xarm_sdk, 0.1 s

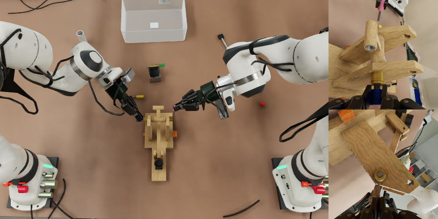R 215 -51 198, -26 89 -37, -82 -1 57, 9. L 188 96 163, -61 -60 -52, -66 1 75, 20. Camera -239 -15 1154, 42 1 -91, 0 -100 -1
right.set_servo_cartesian([215.3, -51.1, 198.2, 123.2, 47.5, -137.8])
right.set_gripper_position(86)
left.set_servo_cartesian([188.1, 96.3, 162.7, 124.6, -23.7, -60.7])
left.set_gripper_position(192)

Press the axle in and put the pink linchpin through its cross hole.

right.set_servo_cartesian([215.6, -50.8, 198.2, 123.2, 47.5, -138.0])
right.set_gripper_position(0)
left.set_servo_cartesian([188.0, 90.6, 160.8, 124.5, -24.9, -61.4])
left.set_gripper_position(0)
